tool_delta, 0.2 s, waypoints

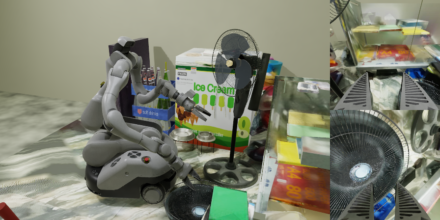R 197 1052 1537, 63 77 8, 59 -54 60, 59. L 282 712 1818, 80 47 -36, -41 0 -91, 88. Base. Head -19 31. Camera 1312, 0 34 94, 100 0 0

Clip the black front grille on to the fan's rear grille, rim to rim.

R500500500500500500502 L500500500500500500500 B499501488 E501500
